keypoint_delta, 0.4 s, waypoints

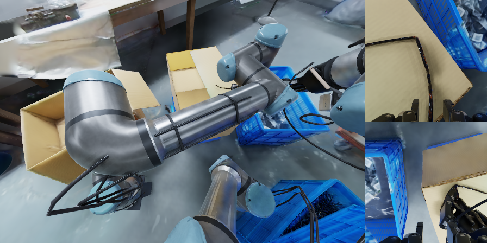R 368 329 297, 1 88 47, -100 -1 4, 34. L 307 478 367, 19 98 1, 88 -17 -44, 35. Camera 1108, 0 89 45, 100 0 0

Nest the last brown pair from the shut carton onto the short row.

R500500500505500500496500500 L499498500497500502505499498
